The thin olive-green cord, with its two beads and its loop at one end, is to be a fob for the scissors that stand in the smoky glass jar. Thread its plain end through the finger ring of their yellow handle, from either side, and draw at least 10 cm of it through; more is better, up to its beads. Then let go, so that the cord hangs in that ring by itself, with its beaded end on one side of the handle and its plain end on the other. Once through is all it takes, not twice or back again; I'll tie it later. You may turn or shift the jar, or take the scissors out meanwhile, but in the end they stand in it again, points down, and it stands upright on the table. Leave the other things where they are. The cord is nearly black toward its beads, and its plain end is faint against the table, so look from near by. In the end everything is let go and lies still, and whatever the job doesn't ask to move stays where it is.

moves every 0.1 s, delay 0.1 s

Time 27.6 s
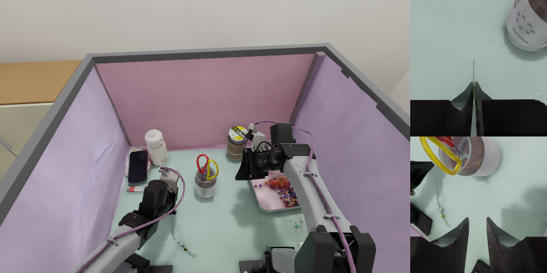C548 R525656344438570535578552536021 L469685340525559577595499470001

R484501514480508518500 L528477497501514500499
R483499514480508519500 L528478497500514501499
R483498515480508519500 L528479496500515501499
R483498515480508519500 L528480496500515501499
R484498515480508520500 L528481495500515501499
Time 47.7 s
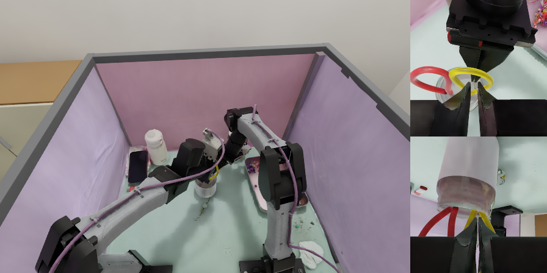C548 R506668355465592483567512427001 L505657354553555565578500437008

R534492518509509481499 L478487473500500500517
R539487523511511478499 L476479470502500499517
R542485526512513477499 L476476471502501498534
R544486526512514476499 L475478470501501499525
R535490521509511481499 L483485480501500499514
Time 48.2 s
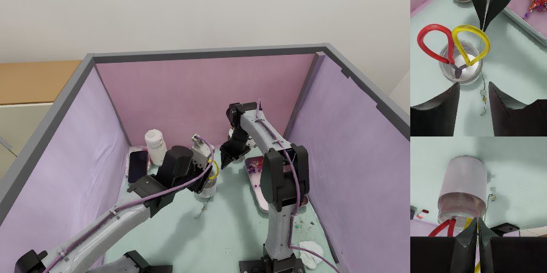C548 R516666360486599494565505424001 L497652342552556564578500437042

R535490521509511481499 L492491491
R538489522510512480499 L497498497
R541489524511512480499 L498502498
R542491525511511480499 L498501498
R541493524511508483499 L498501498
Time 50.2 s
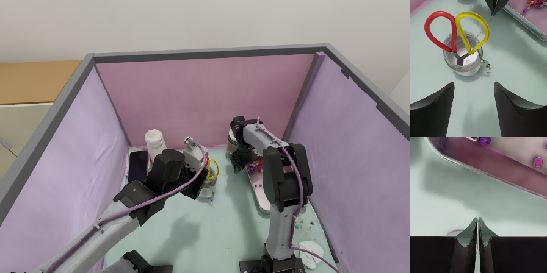C548 R531687367512599506554499416001 L493649338552555565578500437049

R486517494496503505499
R488516494496503505499
R490515496496503504499
R491515496496503504499
R490516495496503504499
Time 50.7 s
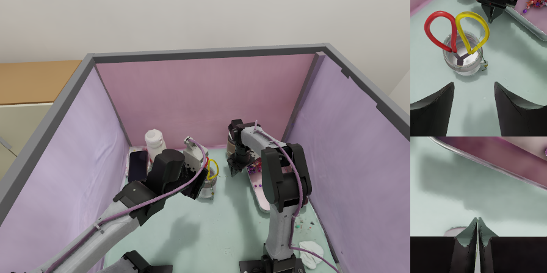C548 R527689365507600505554500416001 L493649338552555565578500437049

R490517494495502504499
R491515495495502503499
R493513497496503502499
R495513498496503502499
R497513498496503501499
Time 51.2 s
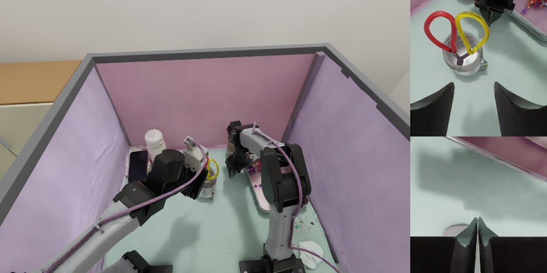C548 R525690364504600504554501416001 L493649338552555565578500437049

R497513498496503501499
R498513498496503501499
R498512498497502501499
R499508498
R499503499
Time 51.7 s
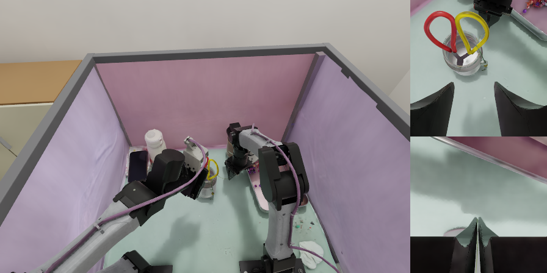C548 R525693363504600502553499415001 L493649338552555565578500437049

hold
hold
hold
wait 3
R506489506501498497499
R511478512503497494499
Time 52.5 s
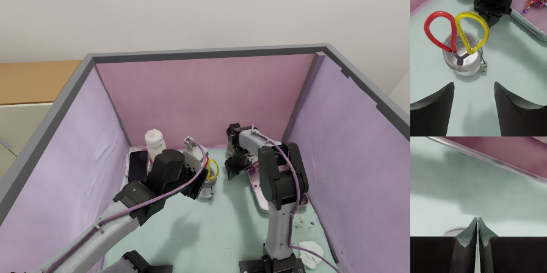C548 R524694363503600501552499415001 L493649338552555565578500437049

R516468521506495492499
R520462527509494491499
R523462526509493490499
R525462525509493489499
R526464524508494488499
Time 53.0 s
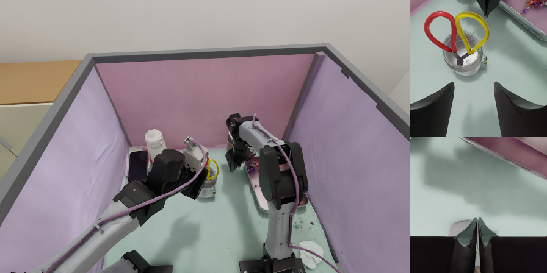C548 R527683369509599506556500417001 L493649338552555565578500437049

R527466523508494488499
R525471520506495490499
R523475517505496491499
R522478516505497493499
R521480514504497493499
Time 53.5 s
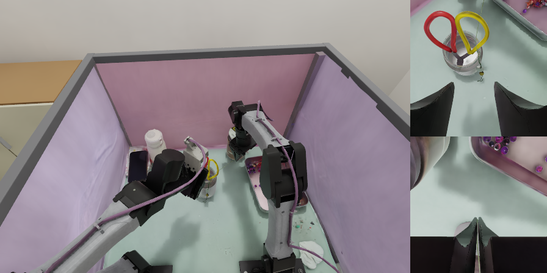C548 R532673375517598513561500421001 L493649338552555565578500437049

R520480513504498493499
R519480513504498493499
R519480513504498494499
R519479513504498494499
R517484510503498495499
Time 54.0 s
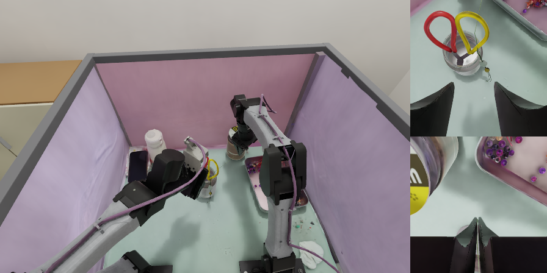C548 R535668379520597516563500422001 L493649338552555565578500437049

R514488507503499495499
R512491504502499496499
R512491504502500496499
R512491504502500496499
R511491504502500496499
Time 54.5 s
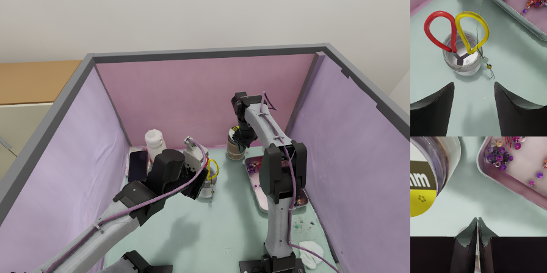C548 R536667380521596518564500423001 L493649338552555565578500437049

R510493503502500497499
R507495502
R504497501
R501497501
hold
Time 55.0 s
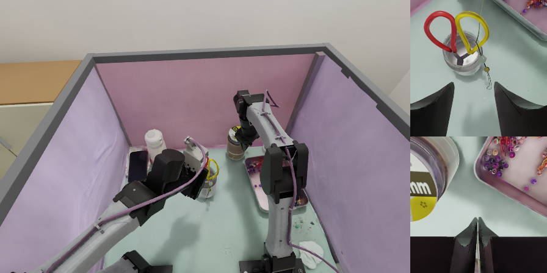C548 R539665381524595519564499423001 L493649338552555565578500437049

hold
hold
hold
R500512496500502500499
R502524492500504500499
R502535485498507500499
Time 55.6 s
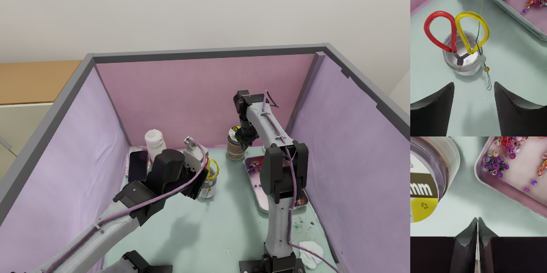C548 R539667382524595519564499423001 L493649338552555565578500437049

R502532481499509501499
R499526481501509502499
R496522481502509502499
R491521480502509503499
R487521480501508504499
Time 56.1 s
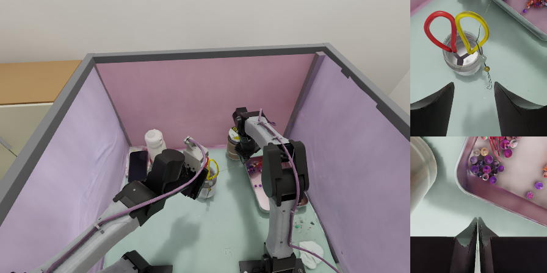C548 R540683376526596514558496418001 L493649338552555565578500437049

R488513484501506504499
R483509486500505505499
R481506487500504507499
R479507486500503508499
R482505488500503507499
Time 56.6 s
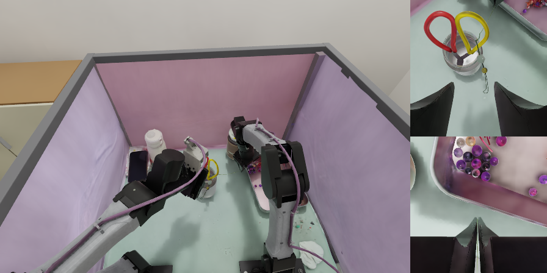C548 R538690371525596510552495415001 L493649338552555565578500437049

R483503488500502507499
R483502490501502507499
R483502488500502507499
R483501489500502506499
R483501489500502506499
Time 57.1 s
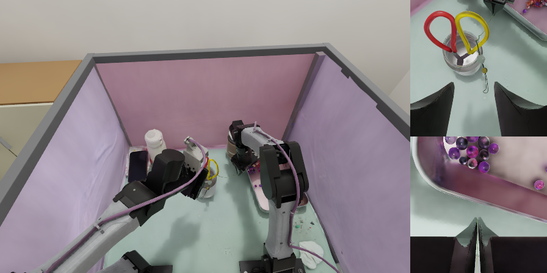C548 R535693369522597508551495414001 L493649338552555565578500437049

R484502489500502506499
R485502490500502506499
R487500491501502505499
R488498492501501505499
R489497492501501504499
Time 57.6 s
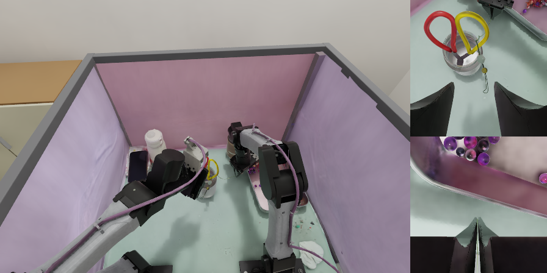C548 R533695368519598506550496413001 L493649338552555565578500437049

R490496494501501504499
R490496494501501504499
R490496494501500504499
R492497495501500503499
R495498497
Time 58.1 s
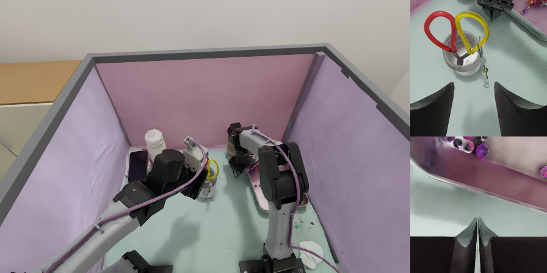C548 R531694367517598507550497413001 L493649338552555565578500437049

R498499498
R499501499
hold
hold
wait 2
R500500500500500500519
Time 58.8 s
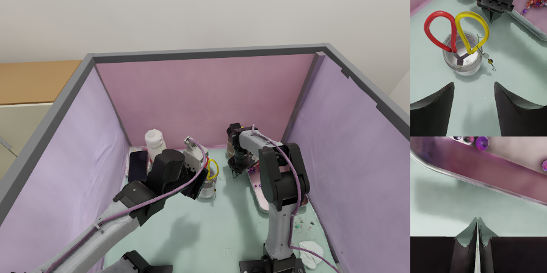C548 R530694366516598507549498413001 L493649338552555565578500437049

R500500500500500500519
R501500500500500500514
hold
hold
hold
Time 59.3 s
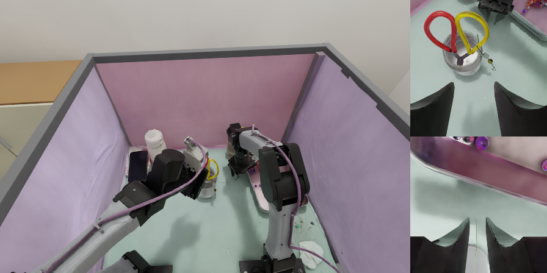C548 R530694366516598507549498413019 L493649338552555565578500437049

R504484502
R508467503
R513447504502500500515
R516433510506500501515
R521427507506499501524
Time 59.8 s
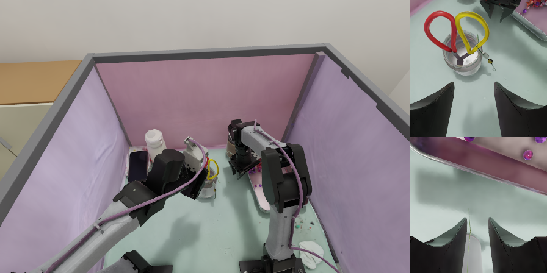C548 R532685363517599503549495413030 L493649338552555565578500437049

R523428505505499501516
R516453505504498501508
R509476507503498501500
R504493504
R503497504
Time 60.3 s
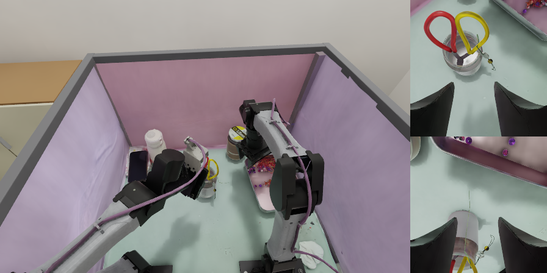C548 R537665364516598508549500413050 L493649338552555565578500437049

R503497505
R503497505
R503500504
R502503502
R501505501
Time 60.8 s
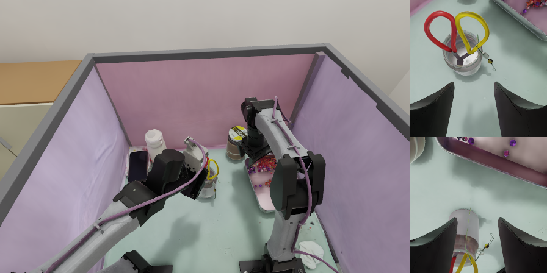C548 R538663365515598510550501413050 L493649338552555565578500437049

R500504500
R500502500
hold
hold
hold
